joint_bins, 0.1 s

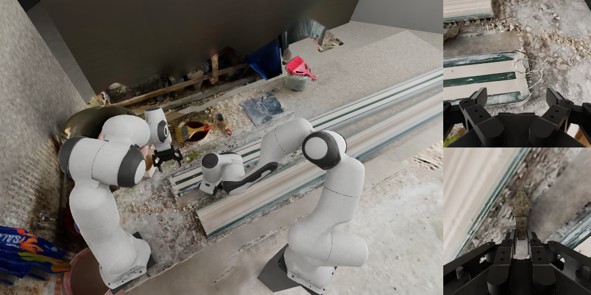R joints -64 47 61 -129 -70 131 -105, 336 16 26, 9 -6 -99, 38 92 -2, 14. L joints 5 14 34 -133 -23 119 122, 397 249 108, -42 -14 -90, -33 94 0, 85. Camera -185 -21 1215, 54 1 -84, 2 -100 0

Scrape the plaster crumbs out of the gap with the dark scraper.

128 128 128 128 128 128 128 1 128 128 128 128 128 128 128 255
